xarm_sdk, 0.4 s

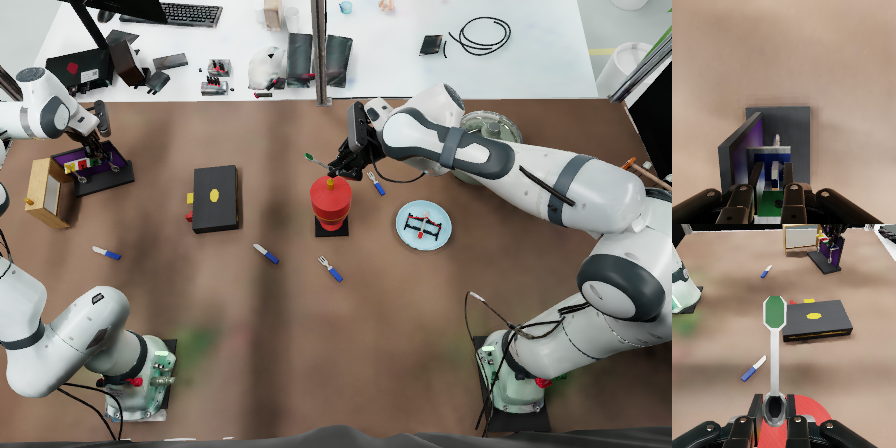R 417 -29 359, 0 70 -71, 100 0 0, 22. L 639 743 133, 2 2 -100, -95 -32 -2, 20. Camera -150 -28 1208, 44 -1 -90, -1 -100 0
right.set_servo_cartesian([417.2, -29.1, 358.9, -179.9, -44.6, 90.1])
right.set_gripper_position(212)
left.set_servo_cartesian([639.4, 743.0, 133.3, -178.7, 0.9, -71.4])
left.set_gripper_position(188)

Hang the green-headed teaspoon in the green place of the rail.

right.set_gripper_position(5)
left.set_servo_cartesian([638.6, 740.1, 169.3, -178.8, 0.3, -70.9])
left.set_gripper_position(180)
